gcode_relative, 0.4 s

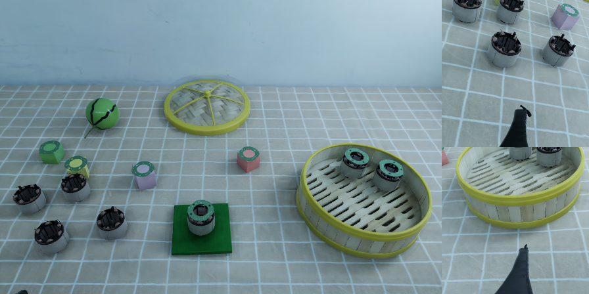R 175 -287 128, 90 8 -44, 5 -100 -7, 65. L 177 271 126, 87 -14 -48, 0 -96 29, 66. Camera 11 20 514, 75 -1 -67, -1 -100 1

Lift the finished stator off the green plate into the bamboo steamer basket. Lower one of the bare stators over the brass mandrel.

T1 G91 G1 X36.6 Y17.6 Z38.7 A-0.9 B6.8 C3.9 S63.5
T2 G91 G1 X34.5 Y6.7 Z21.3 A4.1 B6.9 C0.8 S64.4
